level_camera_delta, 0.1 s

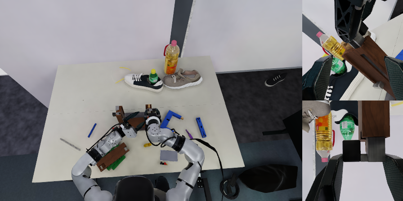R 7 801 373, -7 50 86, -100 0 -7, 41. L -49 822 340, 78 -5 63, 47 71 -52, 59. Camera 1035, 0 88 47, 100 -1 0

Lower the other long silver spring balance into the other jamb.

R499508500501500499459 L500500500500500500501
